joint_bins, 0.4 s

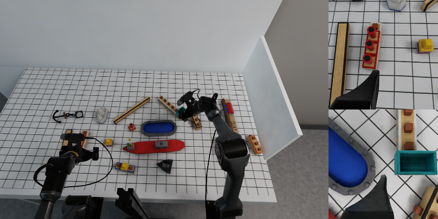R joints 11 113 -88 20 46 -44, 463 -144 95, 33 36 -87, 70 -71 -2, 76. L joints 1 44 -35 3 50 1, 211 310 163, 60 4 -80, 0 -100 -4, 100. Camera -101 -35 988, 54 0 -84, 3 -100 2

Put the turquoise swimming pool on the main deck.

130 136 125 129 120 126 194 128 128 128 128 128 128 255
